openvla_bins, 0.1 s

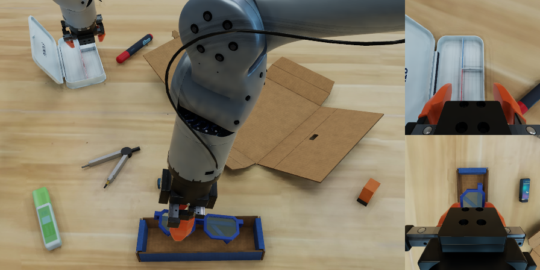R -33 120 511, -20 68 70, 0 -72 69, 38. L -276 -222 866, -21 17 96, 93 -27 25, 57. Camera 521, -1 -69 -72

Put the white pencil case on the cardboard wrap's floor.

128 130 130 128 128 128 0 128 128 128 128 128 128 164
